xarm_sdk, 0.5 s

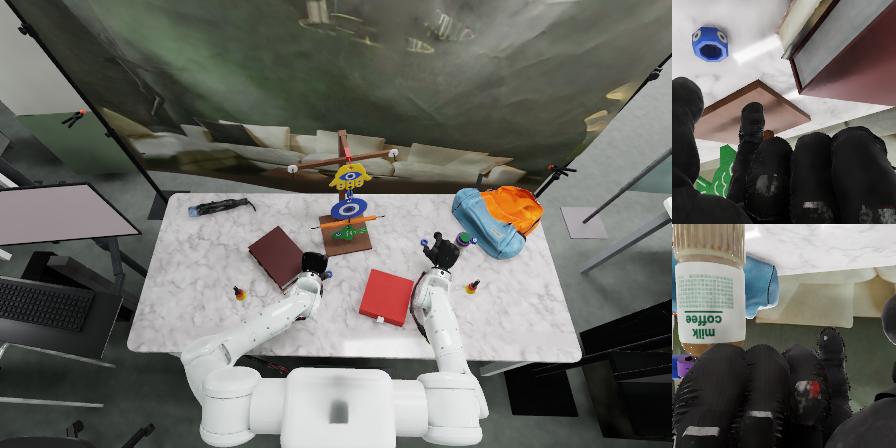R 559 -343 122, 66 29 -70, -67 66 -35, 36, tips -30 -142 183, -22 -180 179, -14 -128 91, -2 -131 77, 6 -133 70. L 468 65 75, 9 -35 -93, 97 25 0, 36, tips -38 141 197, -20 176 195, -29 126 96, -17 127 82, -2 122 75. Camera -26 -5 1291, 49 2 -87, 1 -100 -1
right.set_servo_cartesian([559.4, -342.8, 121.6, -153.2, 38.8, -117.1])
right.set_gripper_position(317)
right.move_thumb(-30.0, -142.3, 183.0)
right.move_index(-22.3, -180.2, 178.6)
right.move_middle(-13.6, -127.5, 90.8)
right.move_ring(-2.1, -131.1, 76.9)
right.move_little(6.1, -132.6, 70.4)
left.set_servo_cartesian([468.4, 65.0, 75.1, -180.0, 21.4, 104.3])
left.set_gripper_position(312)
left.move_thumb(-38.1, 141.1, 196.6)
left.move_index(-19.8, 175.7, 194.5)
left.move_middle(-28.9, 126.1, 96.3)
left.move_ring(-17.1, 126.8, 81.6)
left.move_little(-2.2, 122.1, 74.7)

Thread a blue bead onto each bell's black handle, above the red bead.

right.set_servo_cartesian([608.9, -338.1, 65.5, -174.1, 25.4, -131.4])
right.set_gripper_position(342)
right.move_thumb(-29.6, -142.7, 182.9)
right.move_index(-22.0, -179.7, 178.4)
right.move_ring(-2.1, -131.0, 77.0)
left.set_servo_cartesian([470.2, 59.7, 48.7, -179.8, 19.9, 104.3])
left.set_gripper_position(337)
left.move_thumb(-37.4, 141.8, 196.4)
left.move_index(-19.2, 174.8, 194.1)
left.move_little(-2.1, 122.1, 74.8)
